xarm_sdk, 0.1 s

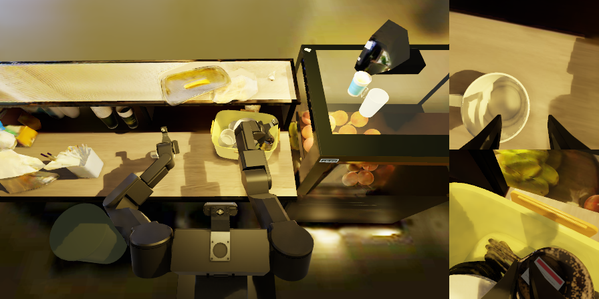R 629 -223 122, 31 -56 -77, -93 -36 -11, 10. L 550 281 126, 56 12 -82, 22 -98 0, 43. Camera -122 -27 1280, 50 2 -87, 1 -100 -2
right.set_servo_cartesian([628.8, -223.4, 122.3, -172.0, -38.8, -73.7])
right.set_gripper_position(85)
left.set_servo_cartesian([549.6, 281.1, 125.9, 179.8, -34.7, 12.9])
left.set_gripper_position(364)

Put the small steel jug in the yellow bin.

right.set_servo_cartesian([623.7, -217.9, 113.2, -173.6, -38.0, -72.6])
right.set_gripper_position(207)
left.set_servo_cartesian([549.6, 281.0, 125.9, 179.8, -34.7, 12.9])
left.set_gripper_position(372)
